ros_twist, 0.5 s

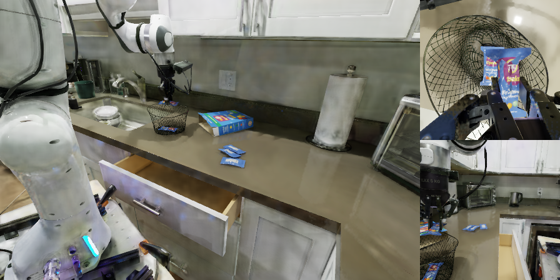R 501 307 162, 5 3 -100, -84 -54 -6, 27. Camera -19 -499 430, 63 64 -44, 72 -70 2

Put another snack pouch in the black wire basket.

twist: {linear: {x: 0.001, y: 0.034, z: -0.186}, angular: {x: 0.01, y: 0.00, z: 0.00}}
gripper: {position: 0.048}
